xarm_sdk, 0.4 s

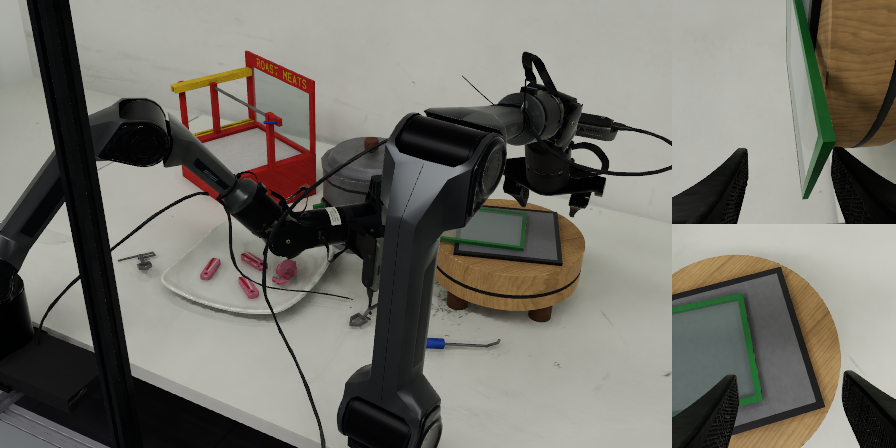R 451 -330 190, 57 4 -82, 7 -100 0, 62. L 442 -133 121, 77 -64 -5, 0 7 -100, 51. Camera -546 -541 711, 76 42 -50, 49 -87 0
right.set_servo_cartesian([451.3, -329.6, 190.3, 180.0, -34.9, 4.1])
right.set_gripper_position(526)
left.set_servo_cartesian([441.8, -132.9, 120.6, -92.8, 2.9, -129.9])
left.set_gripper_position(432)

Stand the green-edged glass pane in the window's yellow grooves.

right.set_servo_cartesian([451.2, -329.6, 190.3, 180.0, -35.0, 4.1])
right.set_gripper_position(523)
left.set_servo_cartesian([453.7, -137.3, 120.7, -92.8, 3.3, -129.2])
left.set_gripper_position(430)
